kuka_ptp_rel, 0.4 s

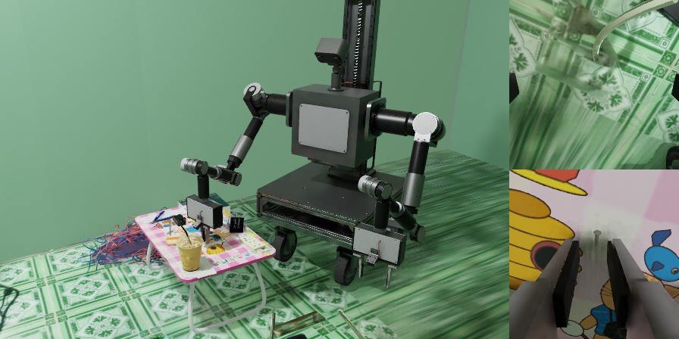R joints 141 -93 -99 -65 5 117 15, 629 -225 30, 0 0 -100, -9 -100 0, 15. L joints -112 -87 103 -112 -9 130 -17, 545 418 71, 4 0 -100, 0 -100 0, 82. Torso joints 0. Base. Camera 1753 858 882, -75 -57 -34, -60 80 0

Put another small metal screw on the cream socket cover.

R: PTP_REL {A1 0.00, A2 0.08, A3 0.00, A4 0.39, A5 -0.08, A6 -0.46, A7 0.26}
R: GRIP(14.2)
